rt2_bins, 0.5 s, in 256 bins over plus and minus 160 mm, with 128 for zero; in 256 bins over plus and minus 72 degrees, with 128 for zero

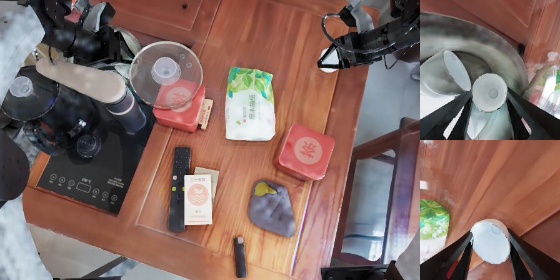R 495 -278 32, 12 48 -87, 31 -85 -43, 55. L 499 207 48, 12 -48 -87, -6 -88 47, 54. Camera 163 30 626, 25 -3 -97, -4 -100 2

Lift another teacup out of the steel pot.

0 128 128 128 128 128 128 123 130 128 130 128 128 128 127
